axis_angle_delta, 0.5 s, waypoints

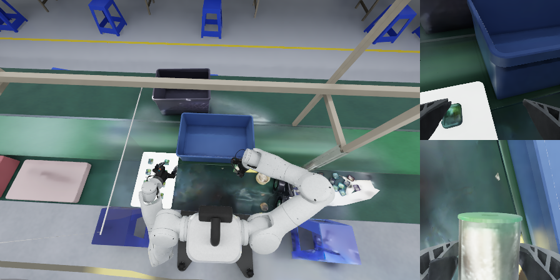R 349 -163 171, 4 14 -99, 96 -28 0, 58. L 357 303 156, 79 -22 -58, -27 -96 0, 79. Camera 37 17 1267, 42 2 -91, 5 -100 0

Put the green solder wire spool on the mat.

right position: -3.7 -0.3 -5.0; rotation: -0.07 0.45 0.89 1.0; gripper: 1.7
